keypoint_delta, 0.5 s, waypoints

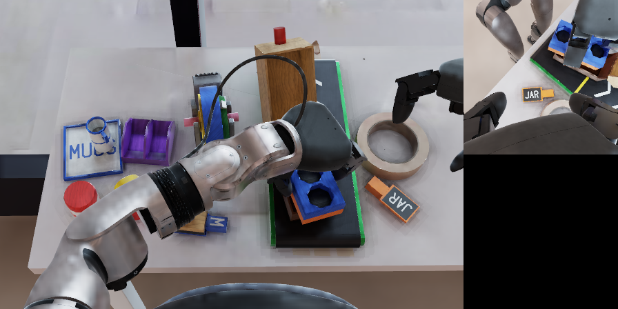R 235 530 334, -34 90 -27, -66 -2 75, 73, tips -15 32 128, -18 116 126, -47 34 57. L 108 607 315, 8 97 -21, 95 -1 31, 55, tips 30 45 121, 32 110 127, 51 33 44. Camera 694, 0 86 51, 100 0 0

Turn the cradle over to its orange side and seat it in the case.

R500499496489503511494494503t500500500i500499500 L431475490570447505662476527
